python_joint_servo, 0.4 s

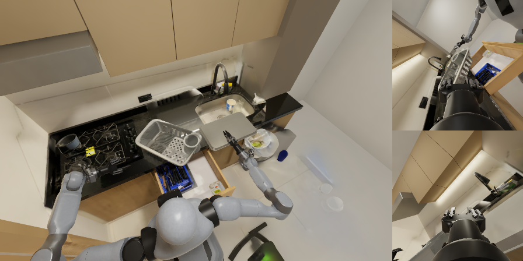R joints 62 -26 -112 94 119 10 -49, 462 -536 156, 93 20 31, 36 -70 -62, 47. L joints 141 15 -113 -92 -48 -34 56, 492 163 201, 17 -92 -36, -66 16 -74, 49. Camera -142 -11 1185, 55 -26 -80, -42 -91 0
right.servo_j([1.081, -0.457, -1.958, 1.644, 2.068, 0.179, -0.847])
right.gripper.move(0.047)
left.servo_j([2.464, 0.265, -1.975, -1.607, -0.829, -0.602, 0.975])
left.gripper.move(0.049)

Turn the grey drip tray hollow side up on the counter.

right.servo_j([0.976, -0.516, -1.904, 1.609, 2.254, -0.055, -0.887])
right.gripper.move(0.048)
left.servo_j([2.498, 0.449, -1.970, -1.514, -0.739, -0.696, 0.942])
left.gripper.move(0.048)
